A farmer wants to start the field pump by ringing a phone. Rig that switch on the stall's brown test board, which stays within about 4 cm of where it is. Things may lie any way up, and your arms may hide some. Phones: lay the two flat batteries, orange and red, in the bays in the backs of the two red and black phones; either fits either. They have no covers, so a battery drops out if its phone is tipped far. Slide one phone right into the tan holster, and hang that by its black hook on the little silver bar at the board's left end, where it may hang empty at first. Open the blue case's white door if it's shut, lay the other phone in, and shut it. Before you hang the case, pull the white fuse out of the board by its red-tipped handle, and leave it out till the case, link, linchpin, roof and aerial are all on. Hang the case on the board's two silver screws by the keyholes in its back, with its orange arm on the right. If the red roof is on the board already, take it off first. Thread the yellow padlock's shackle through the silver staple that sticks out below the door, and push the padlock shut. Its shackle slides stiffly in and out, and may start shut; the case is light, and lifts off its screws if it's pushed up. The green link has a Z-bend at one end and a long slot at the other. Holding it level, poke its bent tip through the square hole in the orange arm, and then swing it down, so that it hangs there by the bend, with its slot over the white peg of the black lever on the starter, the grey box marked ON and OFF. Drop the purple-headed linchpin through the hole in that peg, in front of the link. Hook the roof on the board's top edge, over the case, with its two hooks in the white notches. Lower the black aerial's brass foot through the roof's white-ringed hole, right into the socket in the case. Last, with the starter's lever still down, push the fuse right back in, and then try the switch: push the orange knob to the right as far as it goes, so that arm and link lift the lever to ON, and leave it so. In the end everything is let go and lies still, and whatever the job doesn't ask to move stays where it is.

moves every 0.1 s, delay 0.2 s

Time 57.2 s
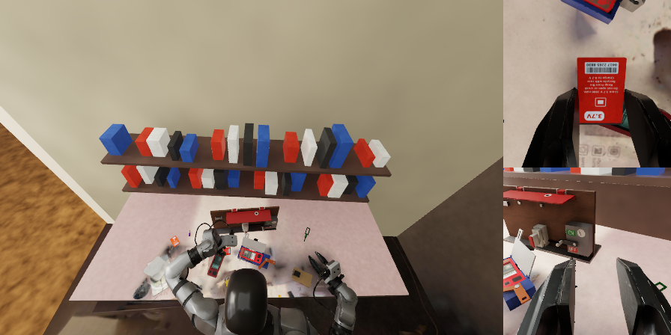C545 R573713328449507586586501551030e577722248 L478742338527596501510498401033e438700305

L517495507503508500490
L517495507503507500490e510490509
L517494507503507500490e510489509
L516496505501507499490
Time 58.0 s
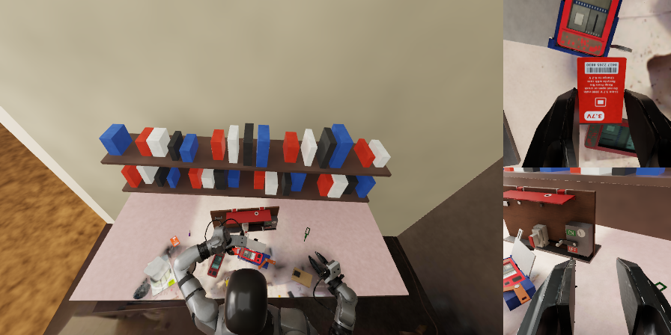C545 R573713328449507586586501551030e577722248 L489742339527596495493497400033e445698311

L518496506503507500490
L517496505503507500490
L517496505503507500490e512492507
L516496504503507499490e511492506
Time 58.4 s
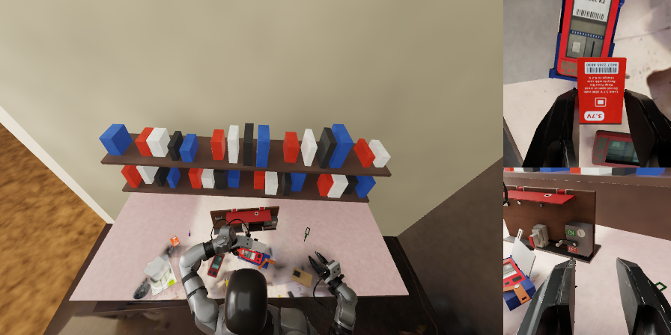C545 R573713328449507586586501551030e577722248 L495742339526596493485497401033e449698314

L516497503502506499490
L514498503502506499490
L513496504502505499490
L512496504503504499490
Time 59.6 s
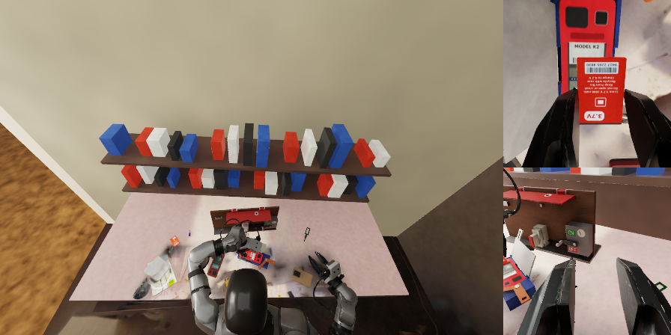C545 R573713328449507586586501551030e577722248 L504745337525596489471496404033e457698317

L504500504503501499490e503495501
L504499503
L504499504
L505499504
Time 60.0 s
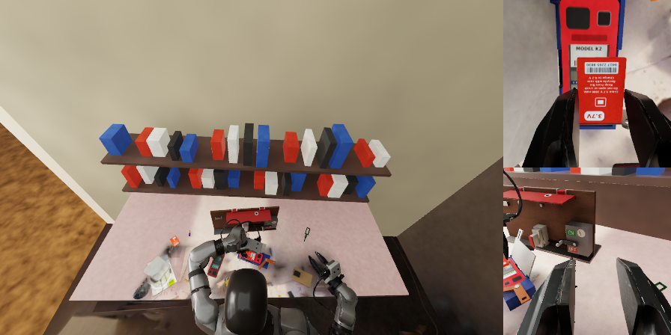C545 R573713328449507586586501551030e577722248 L505746338524596489470497405033e457698317

L505500503502502499490
L505500504
L505500504
L504499504
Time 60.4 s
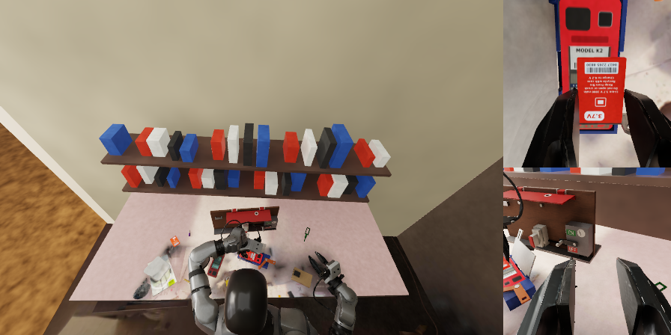C545 R573713328449507586586501551030e577722248 L505748337524596489470497405033e457698317

L504497504
L503496505
L503495505
L503495504
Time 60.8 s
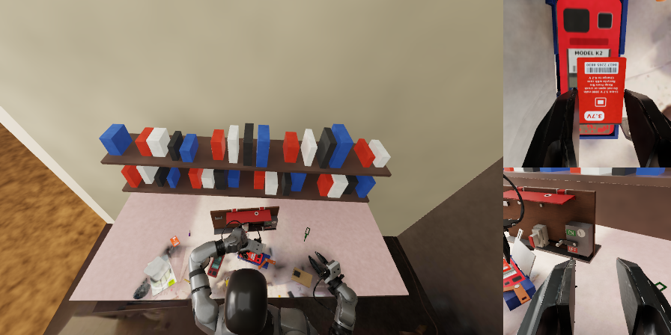C545 R573713328449507586586501551030e577722248 L506749337525596489469497405033e458699317

L503495504
L503495504
L503496503
L502497502
L501498502
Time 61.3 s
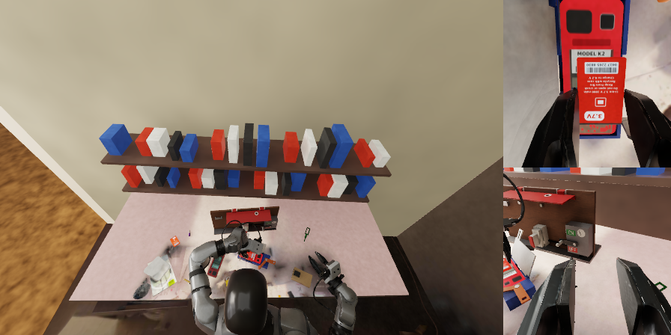C545 R573713328449507586586501551030e577722248 L506748338525596490469498405033e458699318

hold
hold
hold
hold
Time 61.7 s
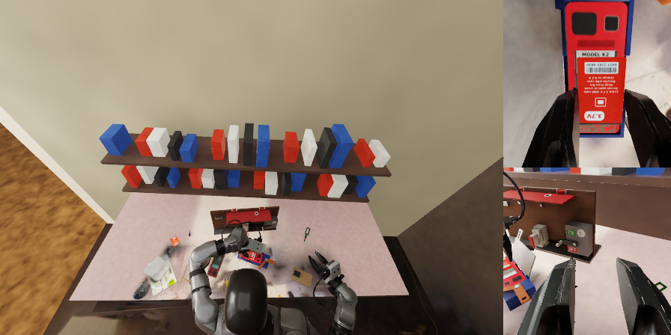C545 R573713328449507586586501551030e577722248 L506748338525596491469499405033e458698318

L500502500
L501503500
L500505501
L500506501499500501490
L499507501
L498507500
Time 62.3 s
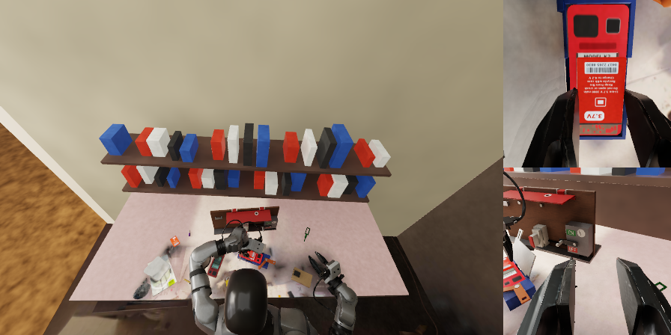C545 R573713328449507586586501551030e577722248 L507748339526596491468500405033e458699318

L498508499
L498508499
L498508499
L498507499
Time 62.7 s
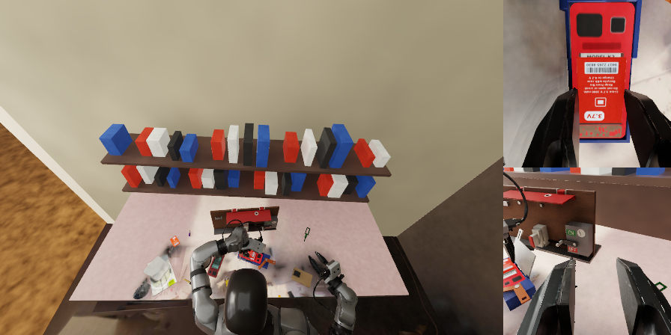C545 R573713328449507586586501551030e577722248 L507749339525596491468499405033e459699318

L499505498
L499504499
L498504499
L498504499
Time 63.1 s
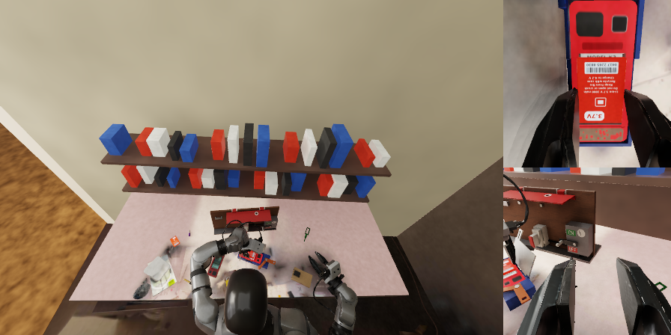C545 R573713328449507586586501551030e577722248 L507750339525596491468499405033e459700318

L498503498
L498502499
L499502499
hold
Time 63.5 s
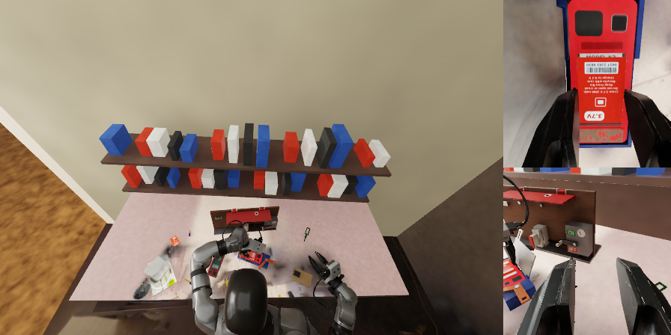C545 R573713328449507586586501551030e577722248 L507751339525596490468499405033e459700318

hold
hold
hold
L500500500500499500514
L500500500500499500509
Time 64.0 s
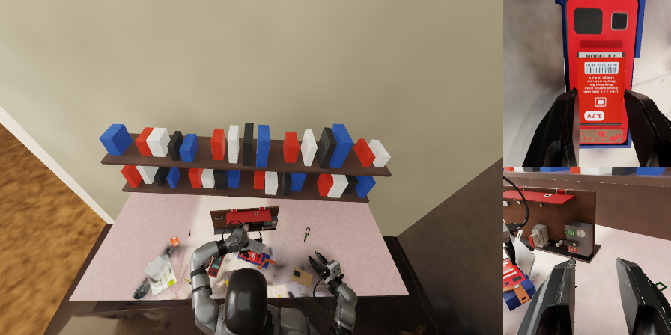C545 R573713328449507586586501551030e577722248 L507751339525596490469498405033e459700318

hold
hold
hold
hold
